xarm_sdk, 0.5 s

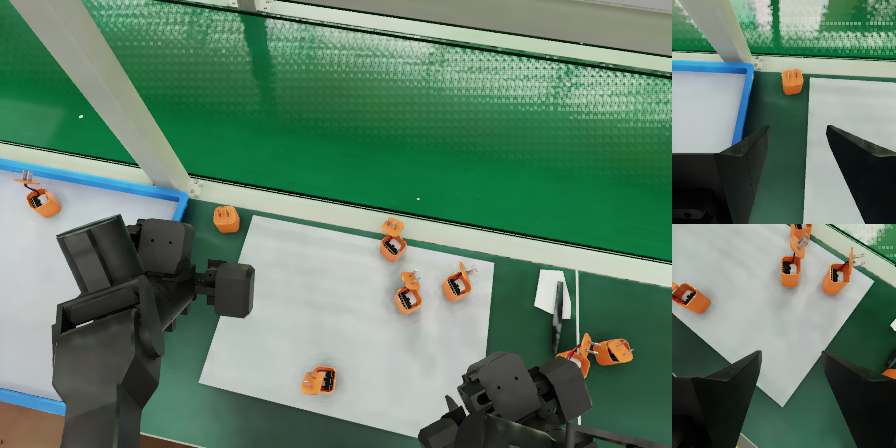R 219 28 101, 46 14 -87, 29 -96 0, 55. L 431 353 105, 59 -16 -79, -27 -96 -1, 53. Camera 218 196 681, 39 -6 -92, -15 -99 0
right.set_servo_cartesian([218.7, 27.8, 100.8, 179.9, -29.0, 16.6])
right.set_gripper_position(546)
left.set_servo_cartesian([431.4, 353.4, 104.8, -179.6, -37.5, -15.7])
left.set_gripper_position(528)

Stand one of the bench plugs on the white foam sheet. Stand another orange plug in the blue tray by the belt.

right.set_servo_cartesian([204.8, -68.0, 109.8, 180.2, -23.9, -15.3])
right.set_gripper_position(563)
left.set_servo_cartesian([376.8, 216.8, 100.3, -179.3, -35.6, -47.0])
left.set_gripper_position(575)
